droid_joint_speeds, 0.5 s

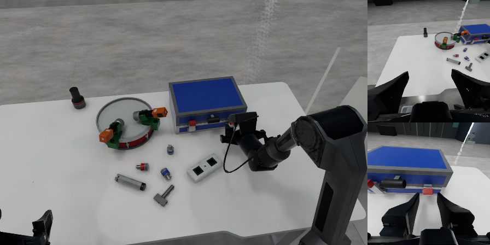R joints 14 113 -35 13 -48 -6, 426 -229 58, 89 7 -44, 8 -100 0, 39. L joints 0 0 -27 0 66 0, 98 303 223, 82 3 -57, 4 -100 0, 99. Camera -107 13 723, 65 -8 -76, -10 -99 2

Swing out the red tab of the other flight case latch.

[0.43, -0.19, -0.11, 0.73, 0.30, -0.44, 0.60, 0.00, 0.00, 0.00, 0.00, 0.00, 0.00, 0.00]
